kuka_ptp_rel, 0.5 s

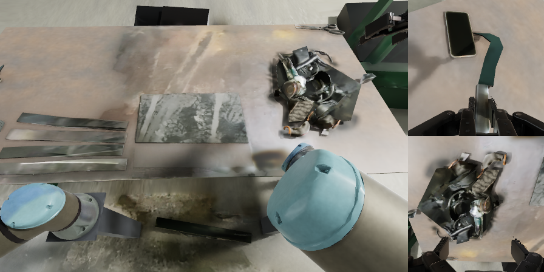R joints 45 -128 112 -96 -71 -41, 370 -497 416, 48 0 -88, -1 100 -1, 87. L joints 124 -60 94 -152 -98 -199, 567 932 120, 45 14 -88, 71 -65 27, 21. Camera -114 0 749, 50 -2 -87, -3 -100 1

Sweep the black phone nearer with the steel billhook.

L: PTP_REL {A1 -0.01, A2 -4.22, A3 -3.78, A4 7.95, A5 0.01, A6 -0.02}
L: GRIP(0.0)
